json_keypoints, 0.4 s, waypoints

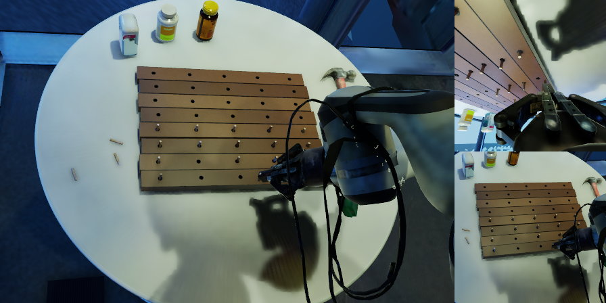R 483 -83 81, 21 55 -81, -93 38 1, 4. Camera 105 192 850, 48 -22 -85, -6 -98 21
{"arm": {"points": [457.3, -148.9, 178.0, 493.9, -88.0, 80.6, 471.6, -78.9, 80.8]}}

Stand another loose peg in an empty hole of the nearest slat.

{"arm": {"points": [472.2, -139.1, 158.6, 510.6, -64.8, 72.1, 491.9, -57.8, 72.1]}}
